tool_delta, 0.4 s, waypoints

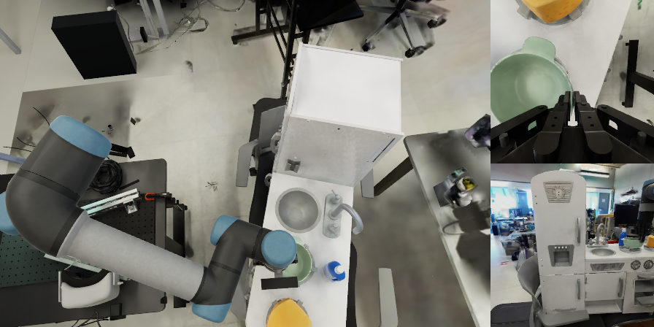R 87 956 106, 5 100 1, -100 5 -6, 5. Camera 1133, 0 91 41, 100 0 0

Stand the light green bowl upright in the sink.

R399470414509506499495
